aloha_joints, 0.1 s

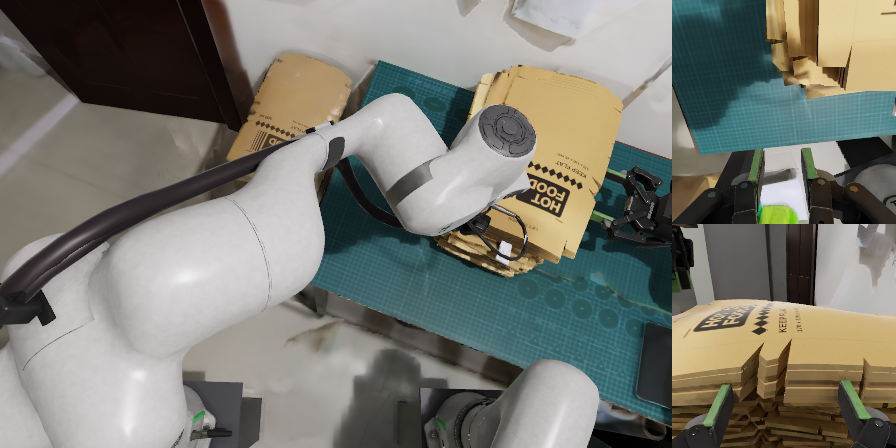R joints 63 -76 -110 -115 11 106 -114, 449 -522 192, 39 92 -2, 92 -39 2, 91. L joints -35 13 -22 -105 7 116 -32, 355 -196 253, 1 2 -100, -42 -90 -3, 36. Camera 80 -15 1073, 31 0 -95, 3 -100 1
[-0.614, 0.233, -0.376, -1.827, 0.124, 2.032, -0.564, 0.40, 1.094, -1.322, -1.923, -2.009, 0.200, 1.855, -1.986, 1.00]

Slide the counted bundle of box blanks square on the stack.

[-0.556, 0.115, -0.359, -1.953, 0.050, 2.057, -0.473, 0.40, 1.082, -1.320, -1.906, -2.078, 0.228, 1.922, -1.975, 1.00]
